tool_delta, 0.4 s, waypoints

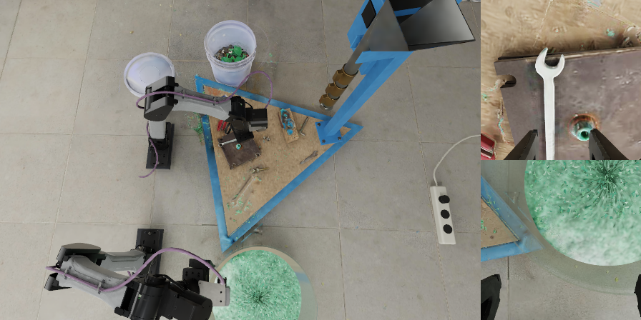R -84 815 -137, 45 89 0, -1 1 -100, 90. L 13 1030 392, 10 99 3, 34 0 -94, 31. Camera 1111, 0 96 27, 100 0 0

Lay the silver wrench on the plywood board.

R500500500 L482485547501486502501
